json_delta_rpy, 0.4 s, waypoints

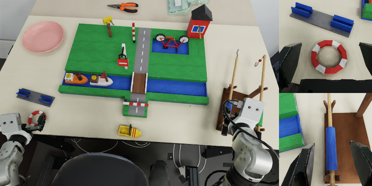R 304 -333 97, 79 -19 -58, -24 -97 -1, 46. L 227 369 48, 85 20 -49, 24 -97 2, 80. Camera 79 -37 660, 42 4 -91, 9 -100 0

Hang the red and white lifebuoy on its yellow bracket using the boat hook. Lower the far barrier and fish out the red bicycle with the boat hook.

{"right": {"position": {"x": 19.3, "y": -5.7, "z": -33.7}, "rotation": {"roll": 1.9, "pitch": 6.3, "yaw": -0.9}}, "left": {"position": {"x": 7.1, "y": 4.2, "z": -30.5}, "rotation": {"roll": -0.1, "pitch": 0.0, "yaw": 0.1}}}
